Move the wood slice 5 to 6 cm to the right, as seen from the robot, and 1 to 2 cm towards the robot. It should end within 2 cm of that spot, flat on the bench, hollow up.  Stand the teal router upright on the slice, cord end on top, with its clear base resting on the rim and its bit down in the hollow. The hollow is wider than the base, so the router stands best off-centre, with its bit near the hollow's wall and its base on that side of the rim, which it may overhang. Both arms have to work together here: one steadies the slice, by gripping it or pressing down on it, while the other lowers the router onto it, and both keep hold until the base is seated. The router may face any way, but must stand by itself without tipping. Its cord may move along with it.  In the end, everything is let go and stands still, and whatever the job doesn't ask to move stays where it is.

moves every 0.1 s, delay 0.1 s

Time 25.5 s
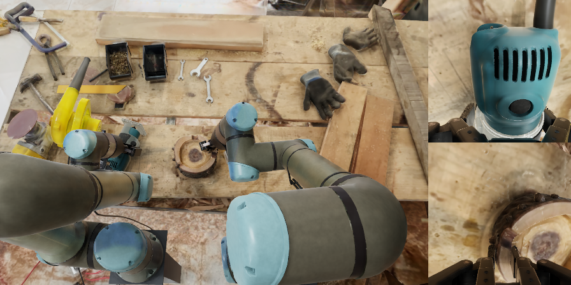C563 R498737367474595518408482464022 L423742371511590542405497532081

L501483501
L501482501
L501480501
L501480501
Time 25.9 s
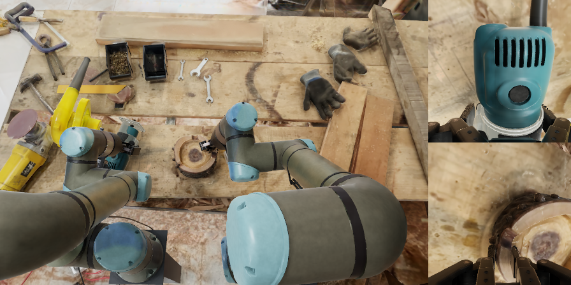C563 R498737367474595518408482464022 L423737370511590542405497532081

L501485501
L501491502
L501496503
L501497503
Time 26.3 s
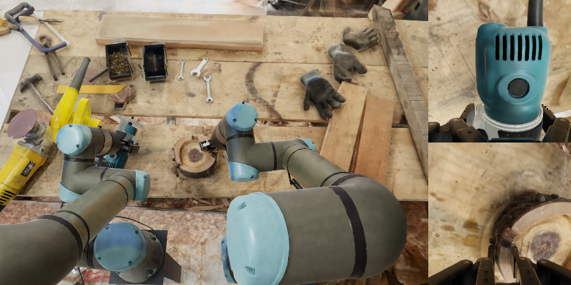C563 R498737367474595518408482464022 L423733370511590542405497532081

L500497503
L500497503
L500498502
hold
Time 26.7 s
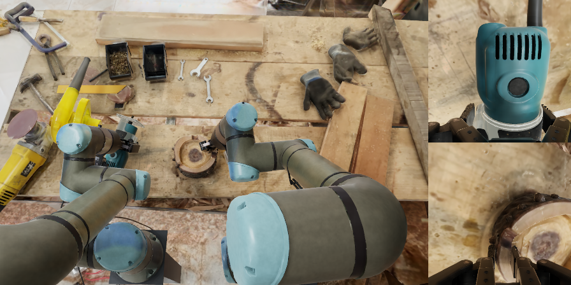C563 R498737367474595518408482464022 L423732370511590543405497532081

hold
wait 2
L500494500498501495490
L501488500496503491490
L501484500495504488490
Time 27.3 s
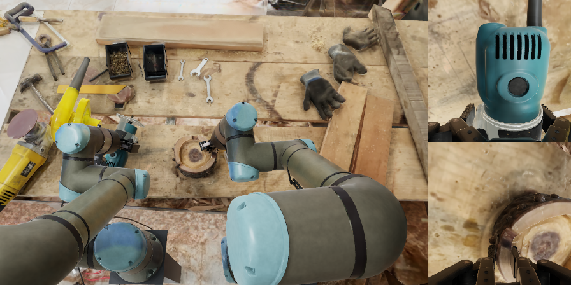C563 R498737367474595518408482464022 L423731370514590542405500533081

L503484499494505489490
L503484499494505488490
L504484500494505489490
L503485500495505488490
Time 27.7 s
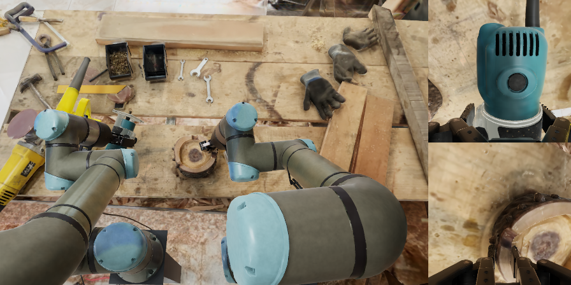C563 R498737367474595518408482464022 L424725370529589534409516538081

L504484500494505488490
L504485499494505488490
L505484499494505488490
L505485499495505488490
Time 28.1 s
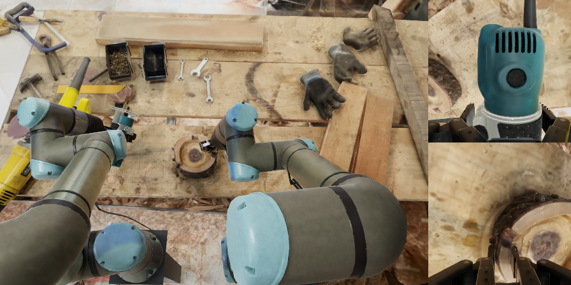C563 R498737367474595518408482464022 L425720370544586526415531541081

L505484500495504488490
L506485499494504489490
L507485499494505488490
L507485500494505488490
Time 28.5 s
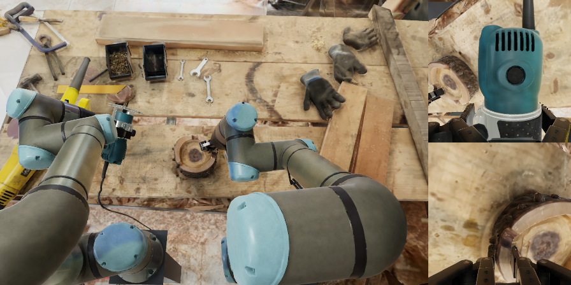C563 R498737367474595518408482464022 L427714369557580517422546543081

L507485500495505488490
L507484500494505488490
L508485499495505488490
L508485499494504488490
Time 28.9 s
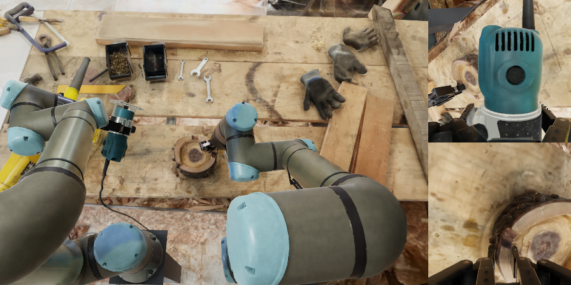C563 R498737367474595518408482464022 L429709369569572508433559545081

L509485499494504488490
L509484500494504488490
L506490500496503492490
L503496500498501497490
